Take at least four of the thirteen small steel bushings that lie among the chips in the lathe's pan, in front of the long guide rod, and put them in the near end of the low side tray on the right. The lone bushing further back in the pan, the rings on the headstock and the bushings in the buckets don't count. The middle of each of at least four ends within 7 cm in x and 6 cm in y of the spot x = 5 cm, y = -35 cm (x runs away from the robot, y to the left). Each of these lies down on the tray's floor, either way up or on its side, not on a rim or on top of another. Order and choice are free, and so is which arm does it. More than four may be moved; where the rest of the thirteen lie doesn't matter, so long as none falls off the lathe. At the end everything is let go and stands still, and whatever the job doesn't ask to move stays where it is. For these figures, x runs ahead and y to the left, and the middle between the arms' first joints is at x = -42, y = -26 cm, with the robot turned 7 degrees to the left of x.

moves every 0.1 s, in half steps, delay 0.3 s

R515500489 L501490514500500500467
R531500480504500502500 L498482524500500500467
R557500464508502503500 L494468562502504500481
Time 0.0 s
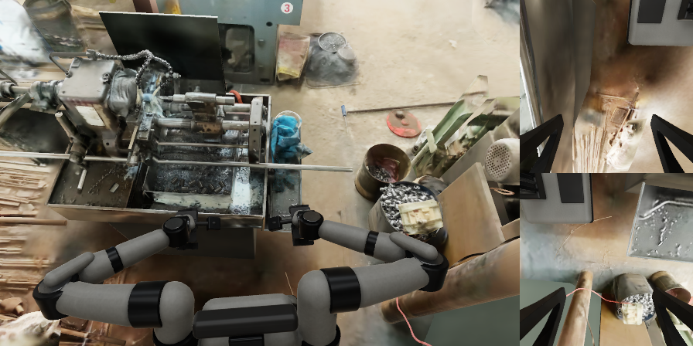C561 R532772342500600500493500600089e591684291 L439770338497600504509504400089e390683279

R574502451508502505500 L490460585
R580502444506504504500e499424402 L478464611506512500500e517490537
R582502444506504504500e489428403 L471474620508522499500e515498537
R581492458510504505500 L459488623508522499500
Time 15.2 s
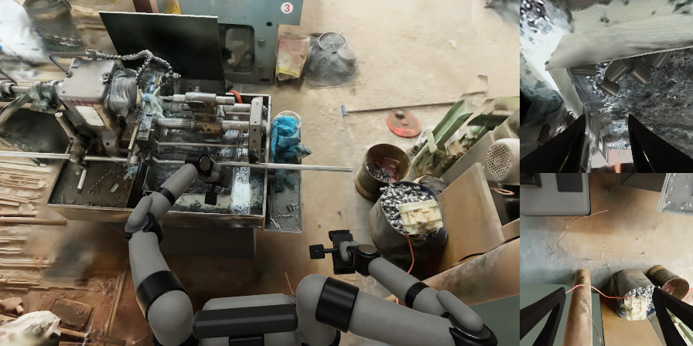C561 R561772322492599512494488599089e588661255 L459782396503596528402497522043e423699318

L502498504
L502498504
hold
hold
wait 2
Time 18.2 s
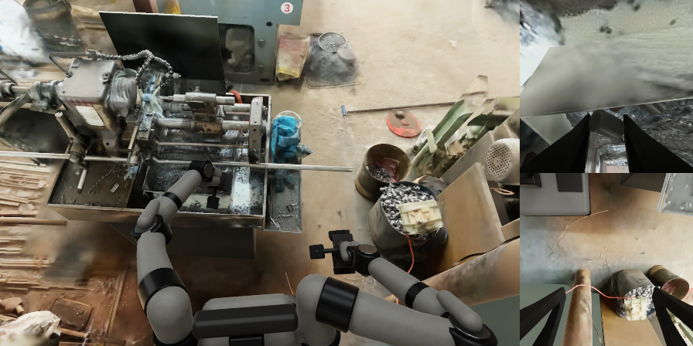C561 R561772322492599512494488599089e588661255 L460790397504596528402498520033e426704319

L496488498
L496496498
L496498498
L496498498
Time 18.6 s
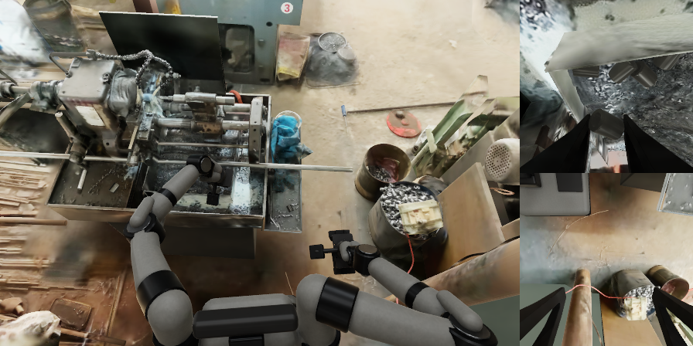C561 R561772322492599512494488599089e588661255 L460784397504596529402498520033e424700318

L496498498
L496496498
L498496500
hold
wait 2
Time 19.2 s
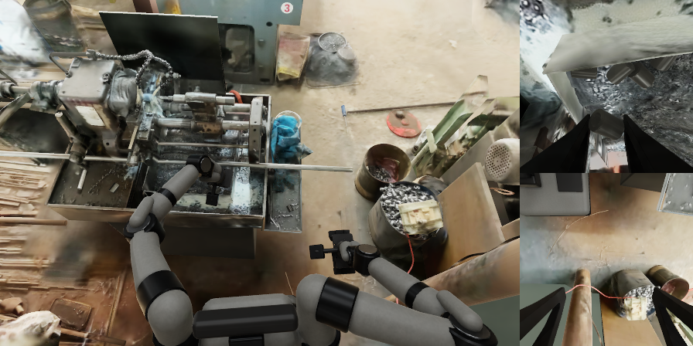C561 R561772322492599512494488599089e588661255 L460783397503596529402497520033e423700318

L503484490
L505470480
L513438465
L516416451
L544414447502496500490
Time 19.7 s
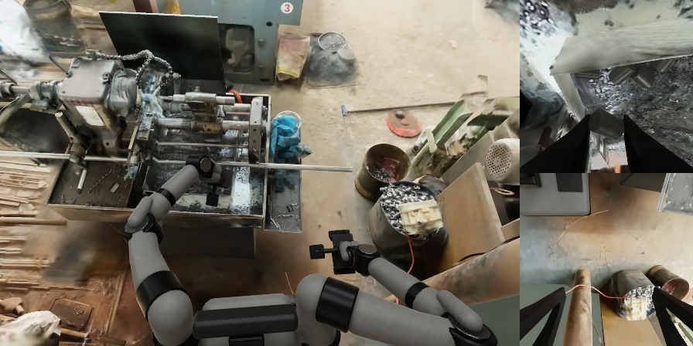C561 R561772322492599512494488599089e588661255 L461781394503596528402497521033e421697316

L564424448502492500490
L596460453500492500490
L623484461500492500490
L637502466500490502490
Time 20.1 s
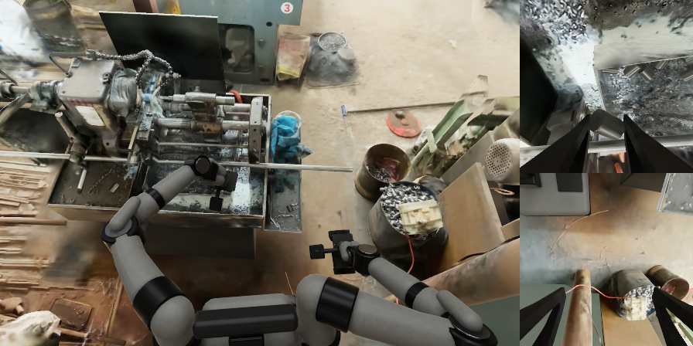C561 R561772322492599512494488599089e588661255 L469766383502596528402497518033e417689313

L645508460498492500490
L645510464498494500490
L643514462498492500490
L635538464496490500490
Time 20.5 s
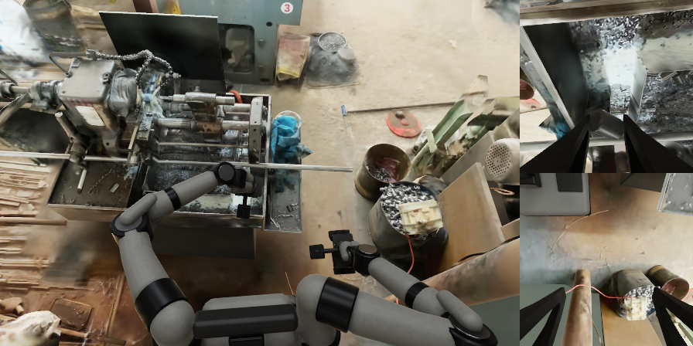C561 R561772322492599512494488599089e588661255 L494764376498596528401495510033e425689317

L623558465496490500490
L592592474496492500490
L570614481
L537630491496496498490
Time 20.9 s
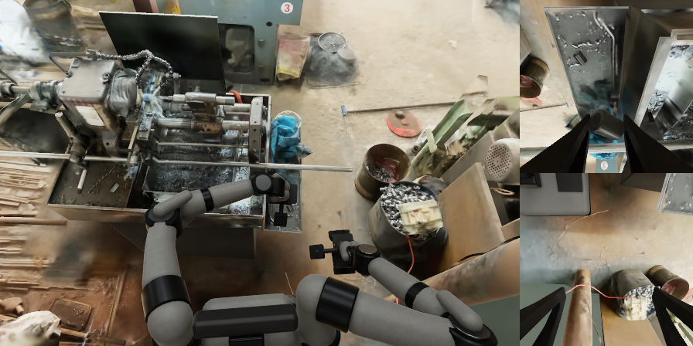C561 R561772322492599512494488599089e588661255 L520769370496596527400494504033e441696322

L514634497498494498490
L504614498
L506596496498496500490
L514568495
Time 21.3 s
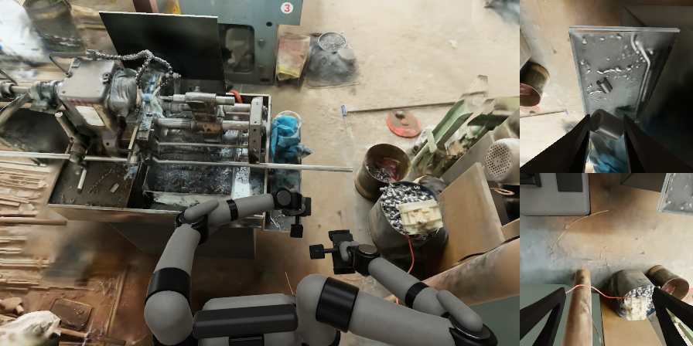C561 R561772322492599512494488599089e588661255 L528793369494596526400494502033e454709323

L517552493
L511538493
L506528494
L504516494
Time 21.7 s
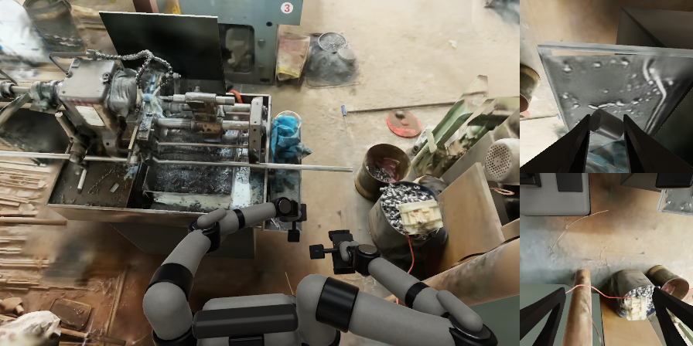C561 R561772322492599512494488599089e588661255 L528809369493596526400493499033e460717320

L504508496
L504504498
L504504498
L504504498
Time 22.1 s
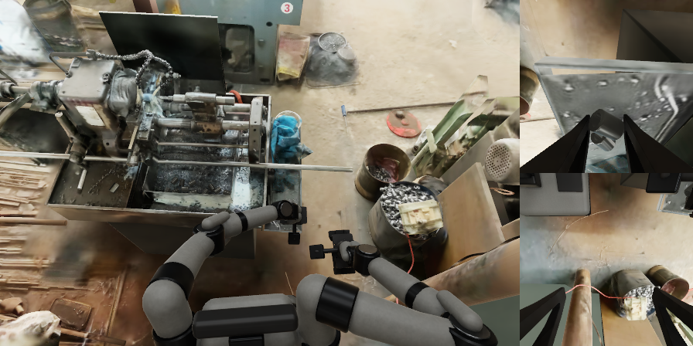C561 R561772322492599512494488599089e588661255 L528812369493596525400493499033e462719319

L504504498
hold
hold
hold
hold
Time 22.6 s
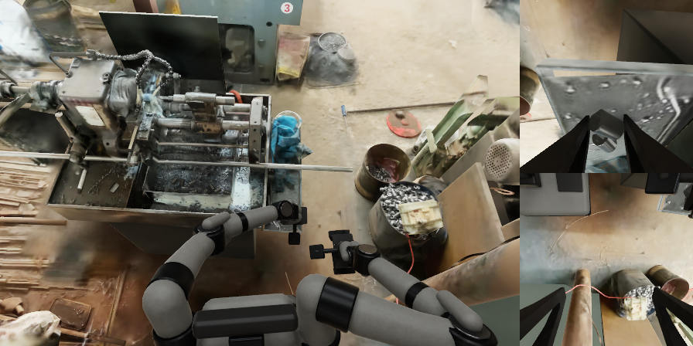C561 R561772322492599512494488599089e588661255 L528812368493597525400493499033e463719319

L500500498500500498519
L500500500500500498519
L500498500500500500517
hold
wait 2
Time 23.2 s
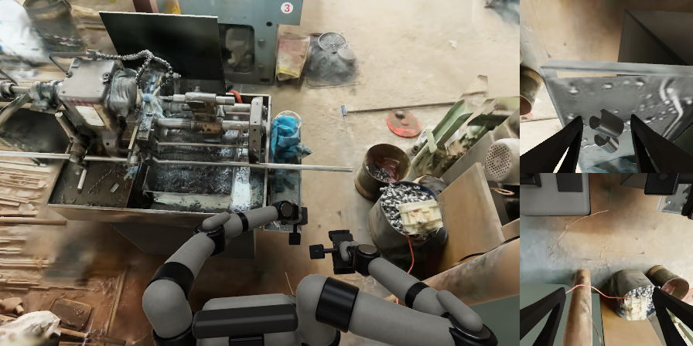C561 R561772322492599512494488599089e588661255 L529812368494597525400494500049e463719319

hold
L492496501
L484492505
L482482505
L485468507
L502444502
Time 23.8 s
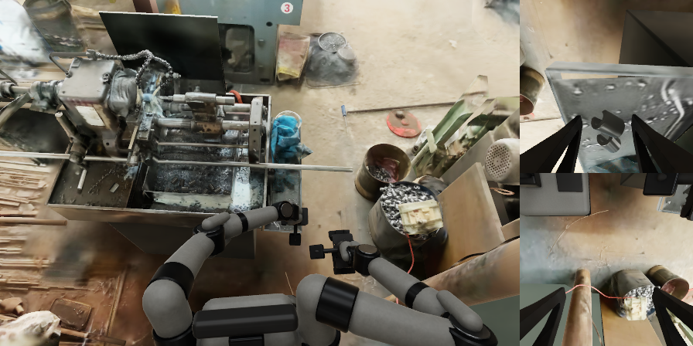C561 R561772322492599512494488599089e588661255 L529812367496597525400495500050e461718320

L510426501
L508398503
L502378506
L481370513506500500500
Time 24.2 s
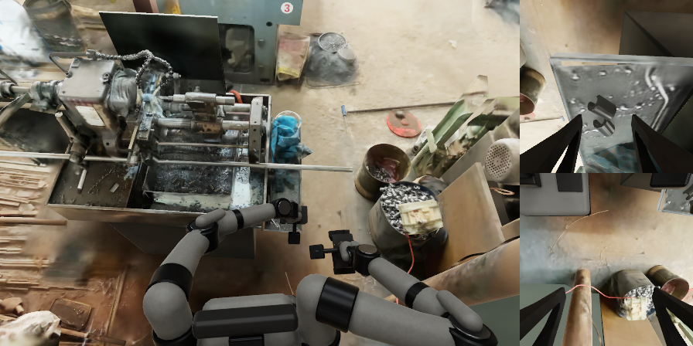C561 R561772322492599512494488599089e588661255 L529802366495597524400494501050e457714321

L463372515
L424400527506498502494
L397424537506498502494
L371460541504500502500
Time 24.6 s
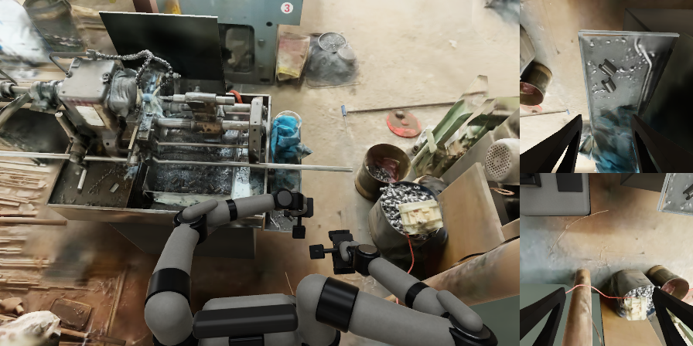C561 R561772322492599512494488599089e588661255 L530780366497597525400496503050e450704323

L360480544
L357492544504498500500
L359494542506500498500
L360494544506500498500
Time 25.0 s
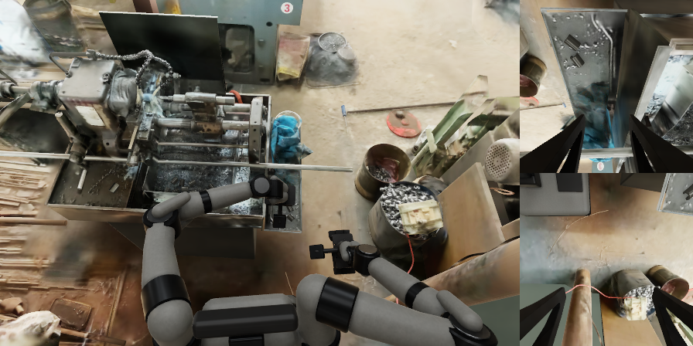C561 R561772322492599512494488599089e588661255 L506768372496596528400495503044e432693320

L360494544506500500500
L360494544
L357496544504500500500
L355496544506498500500
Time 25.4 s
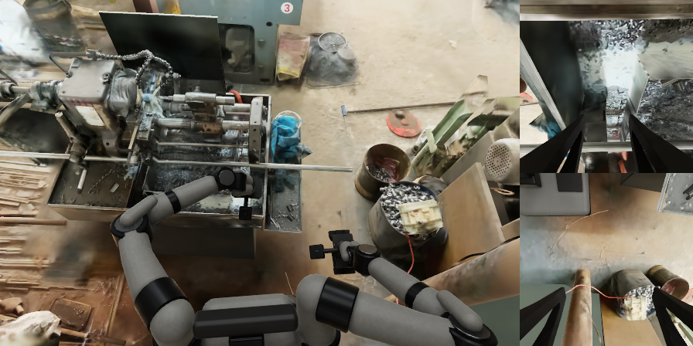C561 R561772322492599512494488599089e588661255 L480767380498595531400497505044e418688313

L355500540506498500500
L363516540
L365532538502500500500
L396560531
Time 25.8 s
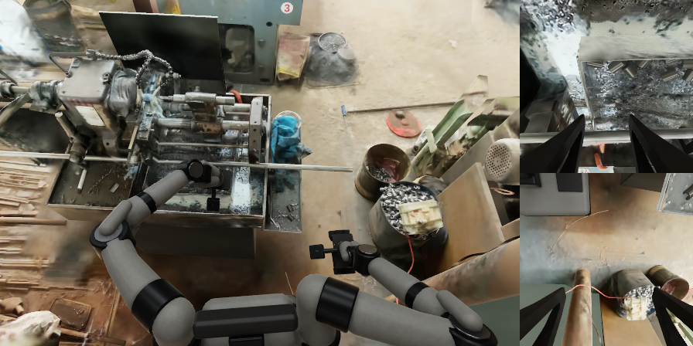C561 R561772322492599512494488599089e588661255 L453766389499594535400496507044e411686308

L424574525
L465570514
L502556506
L508532507
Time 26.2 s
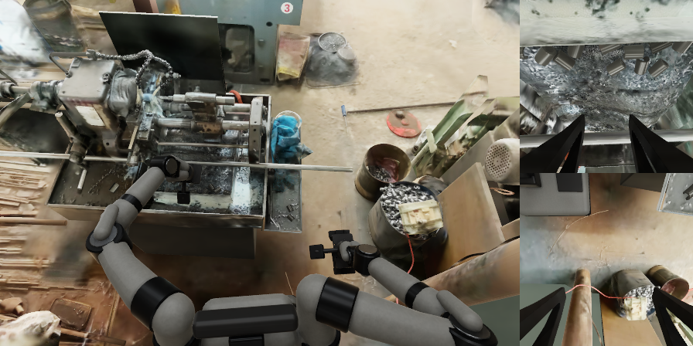C561 R561772322492599512494488599089e588661255 L430772396498593537400495506044e409689307

L501516508
L498506506
L496504504
hold
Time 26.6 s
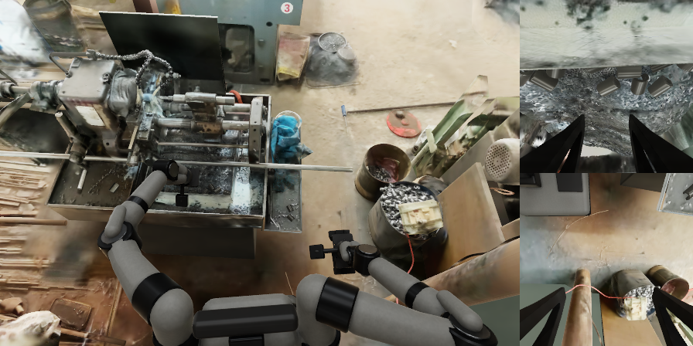C561 R561772322492599512494488599089e588661255 L429782397499594535400496507044e411696310

hold
hold
hold
hold
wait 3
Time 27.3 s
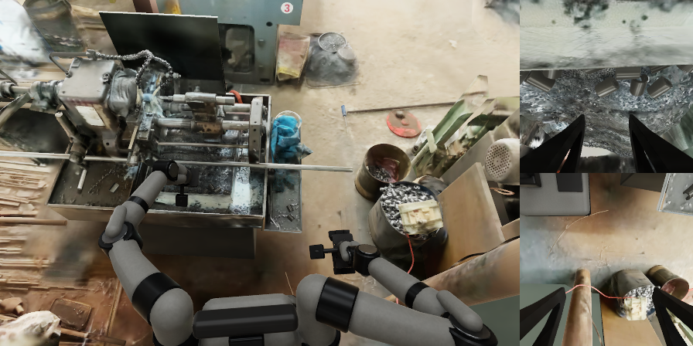C561 R561772322492599512494488599089e588661255 L428783398498593536400496506044e412697311

L500514504
L497530508
L500548506
L504554504
L506546504
L506536504
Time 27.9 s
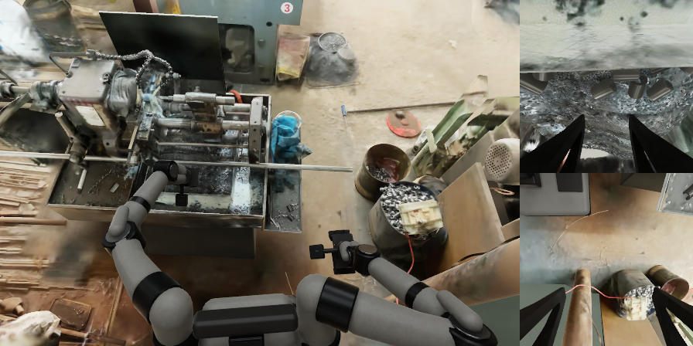C561 R561772322492599512494488599089e588661255 L427787399498593536400495506044e414699312

L506526504
L504524504
L504516502
L502510500
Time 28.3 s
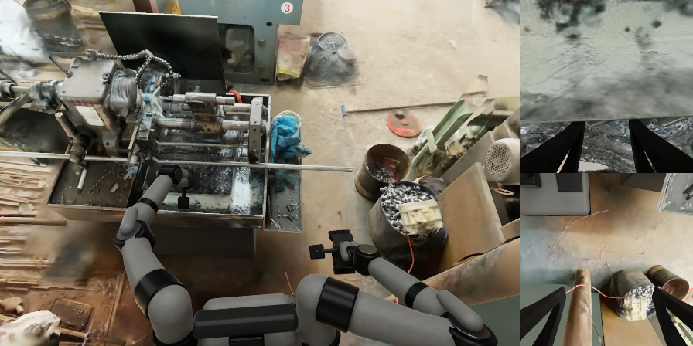C561 R561772322492599512494488599089e588661255 L427795400498593536400496506044e418704314

L502502500500500500460
L500500502500498500460
L498500500500500500467
L500500500500500500467
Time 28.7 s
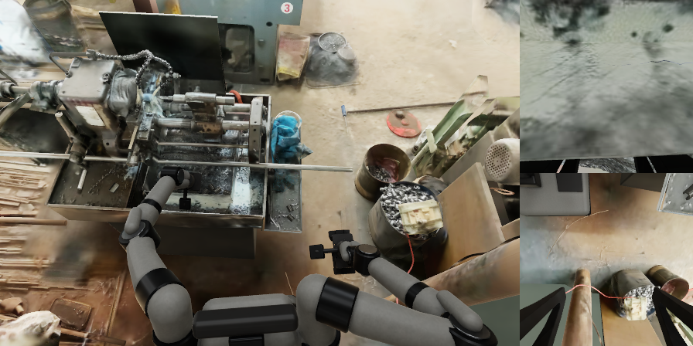C561 R561772322492599512494488599089e588661255 L428797401499593536400496506034e419706315

L498500500500500500467
L490494499
L484488499500500502490
L490476497
L490468495
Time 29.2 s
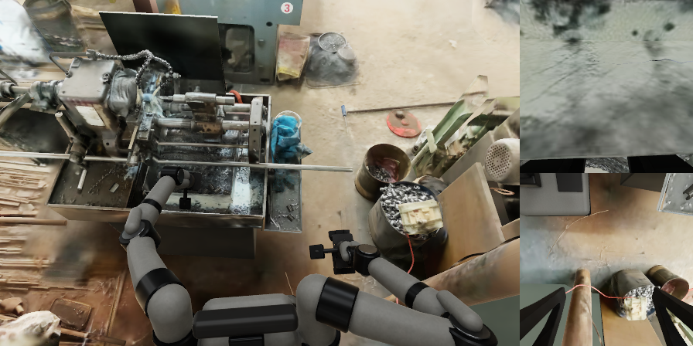C561 R561772322492599512494488599089e588661255 L428797401499593536400497506034e419706315

L500448494
L505434492
L505436492
L500446494
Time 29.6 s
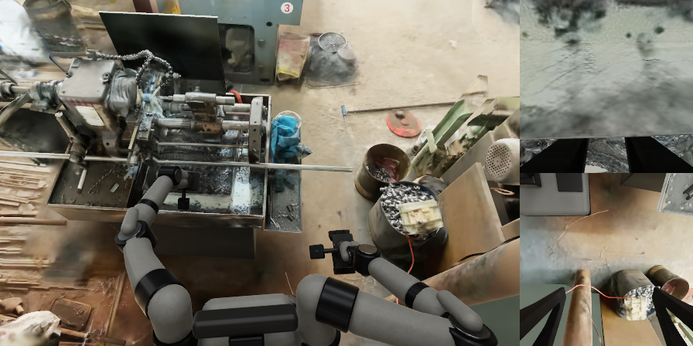C561 R561772322492599512494488599089e588661255 L428793399499594535400497506034e416703313

L498472494
L498490496
L498498496
L498498496
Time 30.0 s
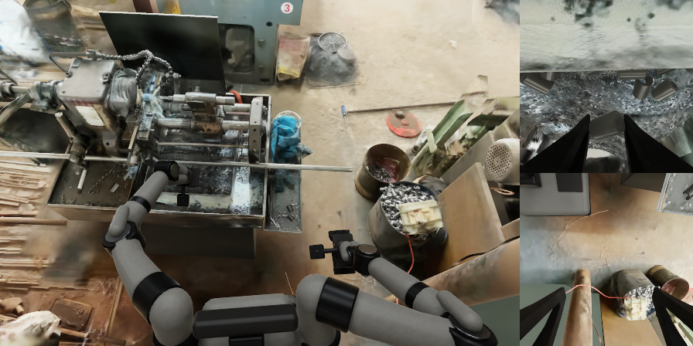C561 R561772322492599512494488599089e588661255 L429783399499593536400497506034e413697311

L498496498
L500496500
hold
hold
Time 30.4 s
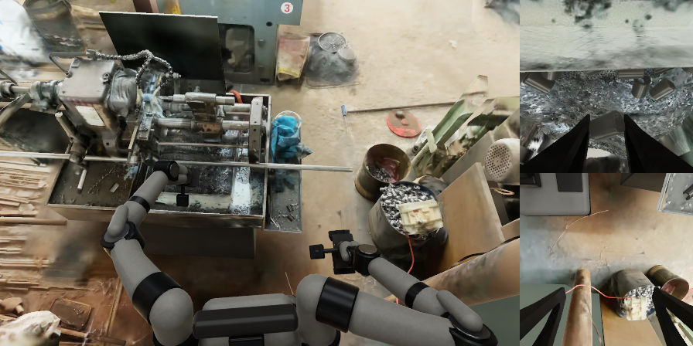C561 R561772322492599512494488599089e588661255 L429784398499593536400496506034e412697311

hold
L505484490
L507468480500498498490
L515436465
L517412455502496500490
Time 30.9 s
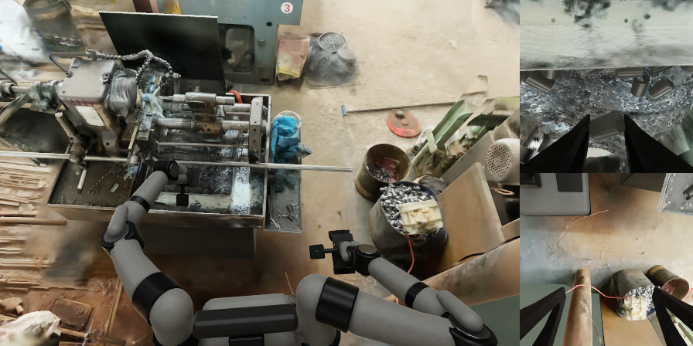C561 R561772322492599512494488599089e588661255 L430783397499594535400496506034e411695309

L543410457502484498490
L563420466502474496490
L596454473501462492490
L624478483499452488490
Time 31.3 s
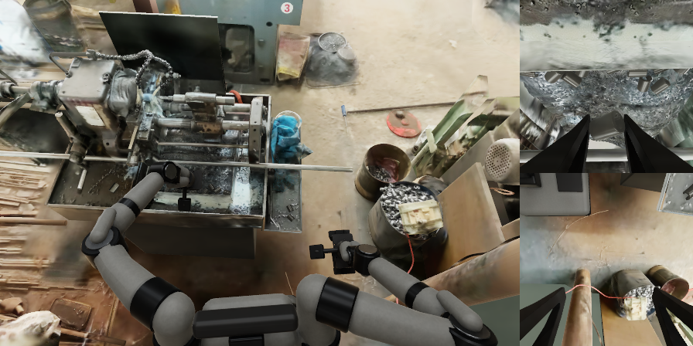C561 R561772322492599512494488599089e588661255 L436768388498594534400498501034e406687304

L637496488497452486490
L645500488497454486490
L645504488497454488490
L649510485495454486490
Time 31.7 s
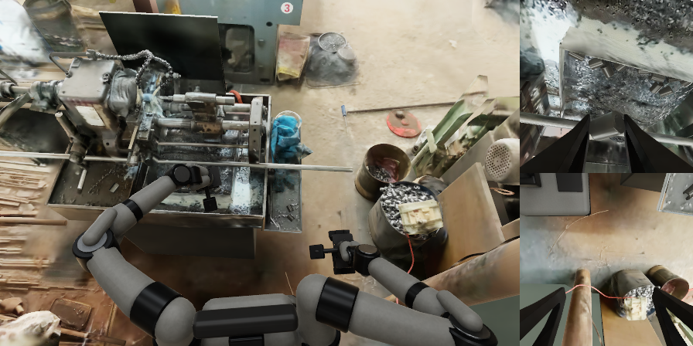C561 R561772322492599512494488599089e588661255 L458762384494594533405505469034e408683304

L652512483493454485490
L654508483495454486490
L651514487495452484490
L643524488495448484490
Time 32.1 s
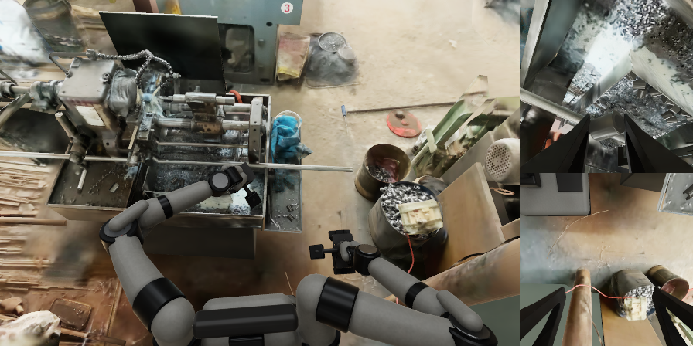C561 R561772322492599512494488599089e588661255 L485761383491595529423512437034e420690314

L615544490495456486490
L591554490497464490490
L561588492499470492490e582554502
L538616499499474492490e571566493
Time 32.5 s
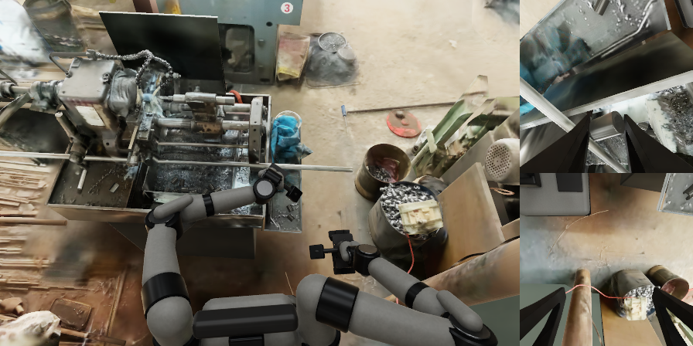C561 R561772322492599512494488599089e588661255 L510764381492597524448516416034e439699322

L518634497496478494490
L504638498496480494490
L500618498498484496490
L506596496498488496490
